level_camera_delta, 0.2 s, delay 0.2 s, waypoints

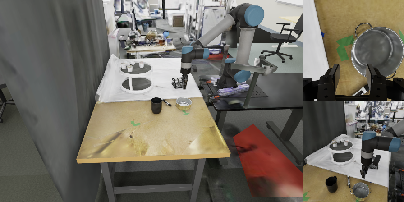R 252 717 1278, 1 100 -8, -5 -8 -100, 38. Camera 870, 0 56 83, 100 0 0

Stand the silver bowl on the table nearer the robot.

R499498501500499501501
